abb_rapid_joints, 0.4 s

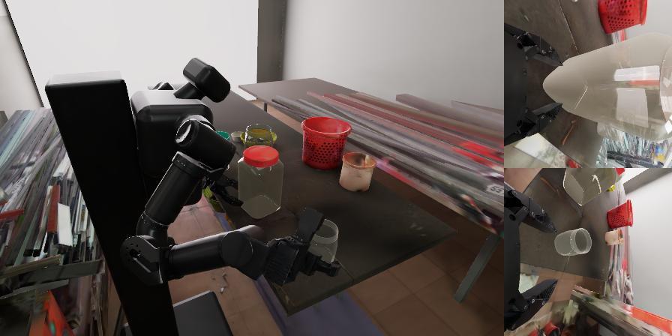R joints 35 -7 -58 -138 -5 40 74, 265 -436 139, 75 31 -58, 38 -92 -1, 103. L joints 49 31 -22 -142 0 21 3, 240 44 31, 71 -49 -50, -57 -82 -1, 91. Camera -174 -873 762, 38 78 -50, 90 -43 1
T_ROB_R: MoveAbsJ [34.8,-7.2,-58.3,-138.4,-5.0,39.9,73.5], vmax, fine, tool0;
T_ROB_R: g_MoveTo 103.0;
T_ROB_L: MoveAbsJ [48.9,31.1,-21.7,-141.9,-0.1,21.1,3.4], vmax, fine, tool0;
T_ROB_L: g_MoveTo 90.8;

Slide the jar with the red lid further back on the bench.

T_ROB_L: MoveAbsJ [43.7,29.8,-22.5,-141.8,0.7,25.7,0.8], vmax, fine, tool0;
T_ROB_L: g_MoveTo 90.1;
